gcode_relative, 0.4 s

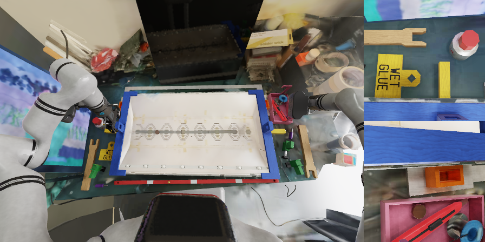R 481 -484 77, 43 -9 -90, 90 -6 43, 20. L 357 320 158, 0 15 -99, 100 0 0, 55. Camera 146 -4 750, 35 6 -94, 2 -100 -6

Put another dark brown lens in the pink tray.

T1 G91 G1 X-2.4 Y1.9 Z-38.4 A0.0 B0.2 C0.0 S0.0
T2 G91 G1 X0.0 Y0.0 Z0.0 A0.0 B0.0 C0.0 S55.7
